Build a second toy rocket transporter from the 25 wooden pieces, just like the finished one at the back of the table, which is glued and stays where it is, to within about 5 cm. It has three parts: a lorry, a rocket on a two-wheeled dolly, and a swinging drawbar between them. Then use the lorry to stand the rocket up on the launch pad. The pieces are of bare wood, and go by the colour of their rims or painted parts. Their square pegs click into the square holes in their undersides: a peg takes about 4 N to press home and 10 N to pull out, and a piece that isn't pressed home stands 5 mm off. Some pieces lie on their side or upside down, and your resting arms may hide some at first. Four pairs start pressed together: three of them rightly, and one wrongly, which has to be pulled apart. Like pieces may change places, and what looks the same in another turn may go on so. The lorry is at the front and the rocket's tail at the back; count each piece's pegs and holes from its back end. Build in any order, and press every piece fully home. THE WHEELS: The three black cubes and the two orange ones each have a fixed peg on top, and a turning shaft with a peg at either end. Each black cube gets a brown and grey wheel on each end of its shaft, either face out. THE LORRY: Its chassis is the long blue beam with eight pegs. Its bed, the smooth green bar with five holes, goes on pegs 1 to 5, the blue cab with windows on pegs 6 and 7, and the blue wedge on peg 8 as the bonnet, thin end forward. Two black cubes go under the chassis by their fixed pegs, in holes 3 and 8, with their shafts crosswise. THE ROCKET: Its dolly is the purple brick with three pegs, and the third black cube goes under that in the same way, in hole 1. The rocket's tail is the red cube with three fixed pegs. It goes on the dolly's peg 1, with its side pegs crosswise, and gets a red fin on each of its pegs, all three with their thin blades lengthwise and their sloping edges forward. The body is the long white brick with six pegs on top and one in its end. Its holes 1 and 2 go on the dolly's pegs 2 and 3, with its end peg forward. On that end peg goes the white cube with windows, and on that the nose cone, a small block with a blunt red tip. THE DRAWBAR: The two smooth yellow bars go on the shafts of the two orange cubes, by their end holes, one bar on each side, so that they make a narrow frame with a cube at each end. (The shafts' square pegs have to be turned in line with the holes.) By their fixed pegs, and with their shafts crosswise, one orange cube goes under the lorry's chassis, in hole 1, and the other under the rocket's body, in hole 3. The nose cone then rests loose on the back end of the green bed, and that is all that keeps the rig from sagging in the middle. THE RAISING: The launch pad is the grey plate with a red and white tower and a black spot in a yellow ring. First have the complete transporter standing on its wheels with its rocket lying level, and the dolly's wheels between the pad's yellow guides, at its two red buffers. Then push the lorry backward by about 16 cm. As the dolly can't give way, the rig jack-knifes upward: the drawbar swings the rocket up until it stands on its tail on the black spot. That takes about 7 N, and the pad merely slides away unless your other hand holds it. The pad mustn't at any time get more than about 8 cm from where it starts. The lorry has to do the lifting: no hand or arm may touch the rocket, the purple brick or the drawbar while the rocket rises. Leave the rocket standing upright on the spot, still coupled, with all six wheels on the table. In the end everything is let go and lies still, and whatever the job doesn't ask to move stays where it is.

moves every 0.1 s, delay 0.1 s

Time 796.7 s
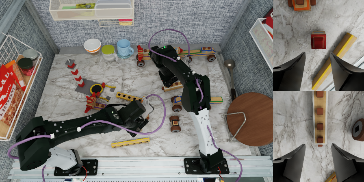C558 R543698388547587515526502403053 L496698322538586534565501424049

R501501497
R500501497
R500501497
R500501497
R500501497
R501501497
R500501497
R500501498
R501501498
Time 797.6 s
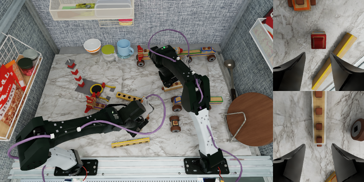C558 R543698388548587514526502403053 L496698322538586534565501424049

R501501499
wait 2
R502511500 L501508501
R503520500 L502514501
R503522500 L502516501
R503522503 L503515502
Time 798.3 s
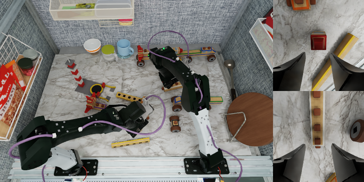C558 R544702386550586512526498403053 L496701322537587533564501424049

R502516507503499501500 L505510504
R502515507503499501500 L506507504
R503513506 L505507504
R503507507503500502500 L504504503
R503506506 L504504503
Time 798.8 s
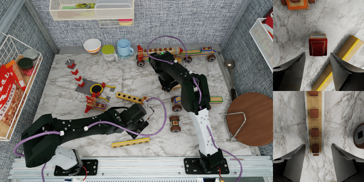C558 R544707387550586512526499403053 L497705322537587533564501424049

R504506504 L503504503
R504507504 L503505503
R504507504 L502506502
R504503505 L502504502
R504501504 L502502502
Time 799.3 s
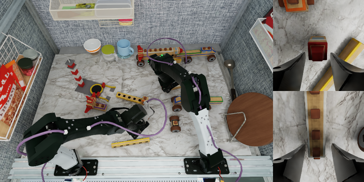C558 R544710387549586513525500403053 L497707323538586533564501424049

R504500503 L501500502
R505499503
R505499502
R505499502
R505499502
R505499502
R505499502
R505499502
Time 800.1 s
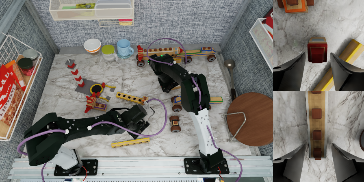C558 R544711388549586514526501403053 L498708323538586533564501424049

R505498502
R503496502
R501495502
R498494501
R497494500
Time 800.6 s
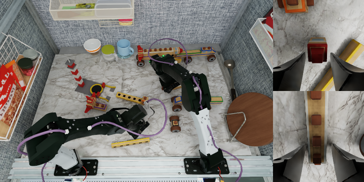C558 R546712388549586513526500403053 L498708323538586533564501424049

R498494500
R497494500
R498494500
R497494500
R498494500
R498494500
R497494500
R497493500
R497493501
R497493501
R497493501
R497493501
R497493501
R497493501
R497493500
R497493501
R495481499501500501500 L499490498
R493469498 L497481497
R491458496497494501500 L495473496
R492452493494489501500 L495466496
R494462488489483501500 L496464497
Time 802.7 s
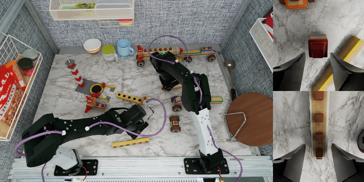C558 R545706389548586515527501404053 L496706322537587533564501424049

R496475482484478500500 L496467496
R497485480482476500500 L497483497
R497487482482474502500 L499496498
R497489484482474502500
R498490486482473503500
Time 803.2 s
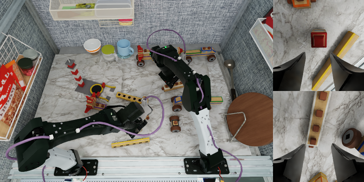C558 R545698386546588513549487414053 L495699322539586534565501424049

R498489488484473504500
R500493489483473504500
R501495489483473504500
R501493491484473504500 L502499500
R501494492485473504500 L502498500
